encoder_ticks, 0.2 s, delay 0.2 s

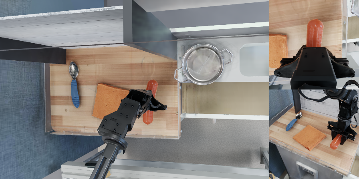R joints -16 11 25 4 54 -11, 281 -82 47, -5 2 -100, -16 -99 -1, 25. Camera 344 -257 719, -4 30 -95, -3 -95 -30
1869,2172,2331,2091,2665,1927,25

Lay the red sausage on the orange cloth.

1932,2139,2354,2088,2658,2002,0
